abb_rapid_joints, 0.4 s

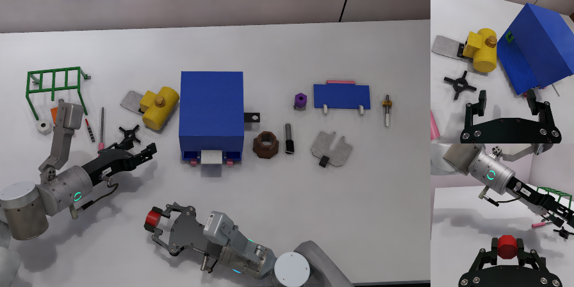R joints 17 25 -47 -87 28 -9 24, 453 55 75, 46 89 0, 89 -46 5, 26. L joints -34 35 37 -80 -72 38 -6, 601 82 72, 61 -68 -42, -46 -73 51, 59. Camera 114 -25 1039, 45 -4 -89, -9 -100 0
T_ROB_R: MoveAbsJ [17.3,25.5,-47.4,-87.1,27.6,-9.0,24.3], vmax, fine, tool0;
T_ROB_R: g_MoveTo 25.6;
T_ROB_L: MoveAbsJ [-34.2,34.6,37.0,-79.5,-72.1,38.2,-6.5], vmax, fine, tool0;
T_ROB_L: g_MoveTo 59.1;

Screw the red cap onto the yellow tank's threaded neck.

T_ROB_R: g_MoveTo 0.0;
T_ROB_L: MoveAbsJ [-44.3,28.5,44.2,-64.5,-62.6,34.6,-12.4], vmax, fine, tool0;
T_ROB_L: g_MoveTo 59.8;
